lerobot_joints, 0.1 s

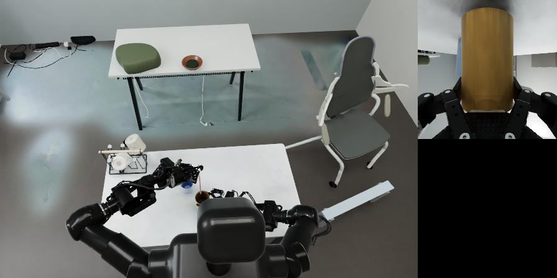R joints 45 -26 1 96 -124 -7 -12, 333 46 97, 45 82 -34, -87 49 2, 71. L joints -75 55 -10 -111 72 -14 1, 401 41 298, 47 -77 -44, -75 -61 27, 5. Camera -94 35 1308, 54 -3 -84, -6 -100 0
{"right_j1.pos": 45.0, "right_j2.pos": -25.9, "right_j3.pos": 0.9, "right_j4.pos": 96.0, "right_j5.pos": -123.6, "right_j6.pos": -6.7, "right_j7.pos": -11.6, "right_grip.pos": 81, "left_j1.pos": -74.9, "left_j2.pos": 54.7, "left_j3.pos": -10.1, "left_j4.pos": -110.6, "left_j5.pos": 71.9, "left_j6.pos": -14.4, "left_j7.pos": 1.1, "left_grip.pos": 6}

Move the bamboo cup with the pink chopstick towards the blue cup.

{"right_j1.pos": 44.9, "right_j2.pos": -24.9, "right_j3.pos": 0.0, "right_j4.pos": 94.0, "right_j5.pos": -125.2, "right_j6.pos": -7.3, "right_j7.pos": -11.5, "right_grip.pos": 34, "left_j1.pos": -68.5, "left_j2.pos": 49.3, "left_j3.pos": -5.6, "left_j4.pos": -108.2, "left_j5.pos": 75.9, "left_j6.pos": -9.6, "left_j7.pos": 1.6, "left_grip.pos": 0}
